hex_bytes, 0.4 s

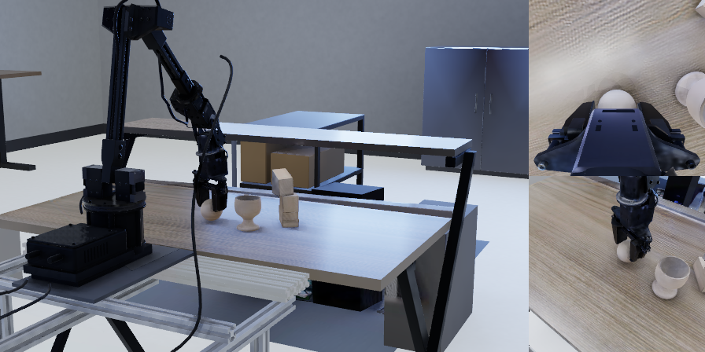R -102 338 1421, 6 100 7, 64 1 -77, 44. Camera 374, 0 20 98, 100 0 0

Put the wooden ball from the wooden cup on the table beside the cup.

8267F574E8068117FE00D
